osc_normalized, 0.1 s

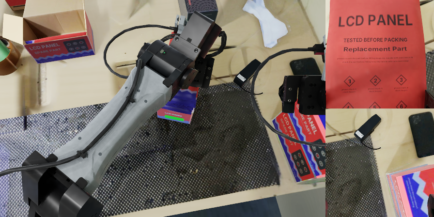R 325 -248 256, 51 -5 -86, -7 -100 1, 97. L 446 -14 174, 53 -14 -84, -27 -96 -1, 88. Camera 108 56 747, 37 -2 -93, -7 -100 0

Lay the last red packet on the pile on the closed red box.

[0.000, 0.000, 0.000, 0.000, 0.000, 0.000, -1.00, 0.001, 0.003, -0.011, 0.000, 0.000, 0.000, -0.41]
